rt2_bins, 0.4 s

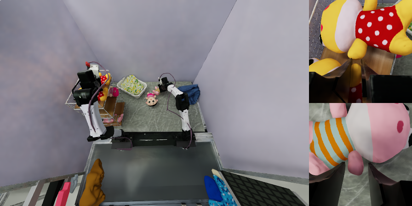R 542 -110 74, 56 21 -80, 39 -92 3, 40. L 266 400 483, 80 42 -44, 29 -90 -33, 17. Camera -174 10 971, 52 -2 -86, -2 -100 1

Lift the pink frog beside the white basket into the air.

0 130 131 128 128 127 127 255 129 128 128 129 128 128 129
